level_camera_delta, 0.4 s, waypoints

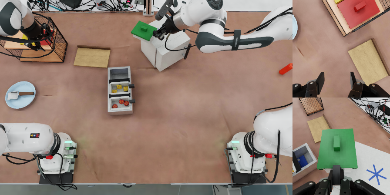R 54 729 614, -52 80 29, 49 1 87, 17. L -513 751 560, -1 100 7, 54 -5 84, 54. Camera 1044, 0 94 34, 100 0 0

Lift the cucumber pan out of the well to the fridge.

R582497566503540501483 L406497549495470499500
